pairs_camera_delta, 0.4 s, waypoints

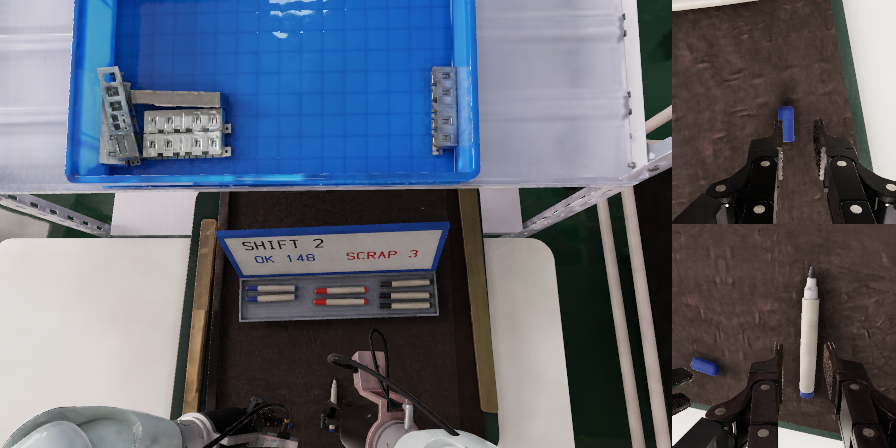R 2 326 744, -30 20 93, 95 12 29, 23. L -102 368 744, 37 34 86, -19 94 -29, 18. Camera 871, -5 -22 -97

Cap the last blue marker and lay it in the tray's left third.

R: position x=+2 y=+5 z=+9 rotation rx=-0.1 ry=+0.0 rz=+0.0 grip=+1 | L: position x=+0 y=-1 z=+1 rotation rx=+0.7 ry=+0.1 rz=+0.5 grip=+6
